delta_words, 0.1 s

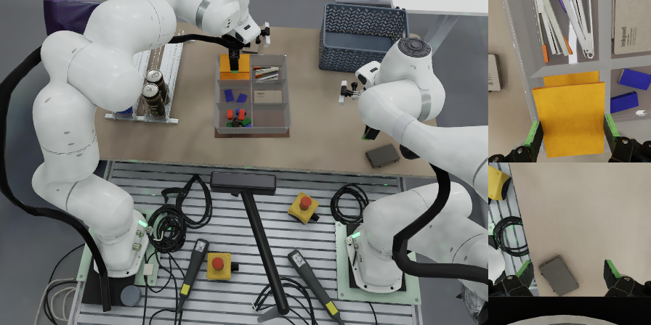R 370 951 552, 0 100 0, 17 0 99, 84. L -26 1004 829, 0 100 -1, 0 -1 -100, 75. Camera 1082, 1 91 41, 100 -1 0

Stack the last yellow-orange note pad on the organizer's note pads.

R tipaway 0 close 1 L down 15 near 6 ccw 1 close 11
